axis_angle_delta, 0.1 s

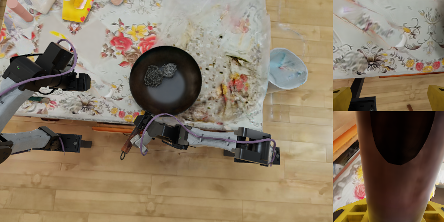R 103 98 97, 27 79 -54, 36 44 82, 24. L 220 323 237, 19 -12 -97, -1 -99 12, 79. Camera -3 1 1036, 17 -3 -98, 6 -100 4

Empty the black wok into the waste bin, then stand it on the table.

right position: 2.3 0.3 6.6; rotation: 0.78 -0.45 -0.43 9.2; gripper: 0.0
left rotation: 0.42 0.45 0.79 0.1; gripper: 8.0
